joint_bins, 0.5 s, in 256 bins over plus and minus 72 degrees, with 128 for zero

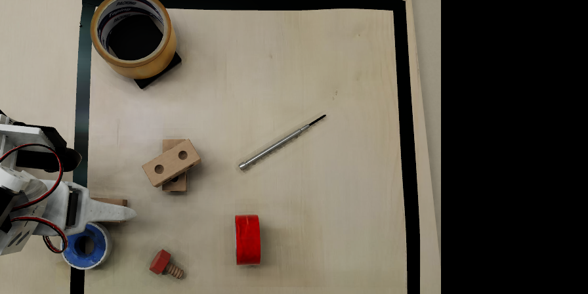R joints 30 -25 36 80 27, 125 -71 64, 0 1 -100, -100 10 0, 75. Camera 286 -73 549, -1 14 -99, 100 1 -1

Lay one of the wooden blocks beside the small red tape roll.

128 128 129 127 128 168
